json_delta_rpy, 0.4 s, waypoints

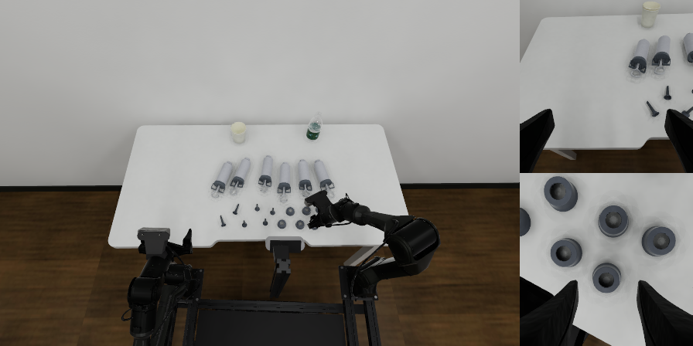R 210 -183 64, 20 14 -97, 48 -88 -3, 47. L 106 306 249, 83 -3 -56, -2 -100 2, 96. Camera -164 45 1079, 50 -1 -87, -1 -100 0

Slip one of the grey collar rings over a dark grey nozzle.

{"right": {"position": {"x": -1.8, "y": 0.7, "z": -9.8}, "rotation": {"roll": -0.4, "pitch": 0.0, "yaw": 0.8}}, "left": {"position": {"x": 3.8, "y": -2.6, "z": -1.0}, "rotation": {"roll": 0.0, "pitch": 2.1, "yaw": -1.2}, "grip": 0.67}}
